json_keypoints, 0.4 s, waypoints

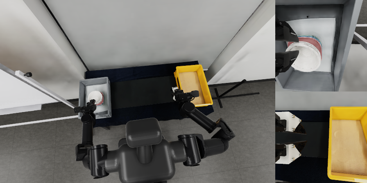R 481 -330 192, 47 1 -88, -88 -3 -47, 26. L 486 398 110, 48 -1 -88, 88 4 47, 26. Camera 45 17 1477, 35 -2 -94, -11 -99 -2
{"right": {"points": [425.0, -330.8, 298.0, 501.5, -329.0, 202.7, 460.9, -330.2, 181.2]}, "left": {"points": [428.8, 399.7, 215.3, 506.0, 399.0, 120.6, 465.7, 397.2, 98.9]}}

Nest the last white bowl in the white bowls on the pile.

{"right": {"points": [424.9, -330.9, 297.9, 501.5, -328.9, 202.8, 460.8, -330.2, 181.1]}, "left": {"points": [397.4, 401.4, 276.4, 475.1, 400.8, 182.2, 434.8, 398.9, 160.1]}}
